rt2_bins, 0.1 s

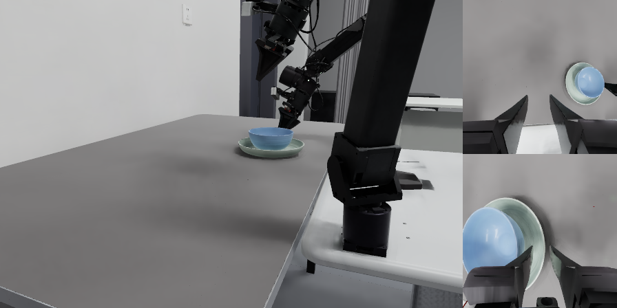R 259 -272 43, 39 33 -86, -1 -93 -36, 27. L 218 88 236, 47 -16 -87, 2 -98 20, 32. Camera 19 751 247, 36 -90 -26, -93 -38 0

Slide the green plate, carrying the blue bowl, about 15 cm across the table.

0 128 129 126 128 128 128 179 128 128 128 128 128 128 159
